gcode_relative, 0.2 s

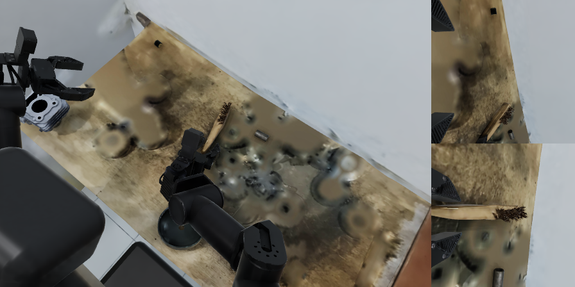R 492 97 30, 78 18 -60, 22 -98 0, 44. L 373 436 212, 75 -33 -58, -38 -92 3, 103. Camera 154 -207 952, 34 28 -90, 63 -77 0

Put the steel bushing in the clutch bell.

T1 G91 G1 X14.5 Y-11.3 Z41.0 A-0.2 B1.9 C-0.9 S83.8
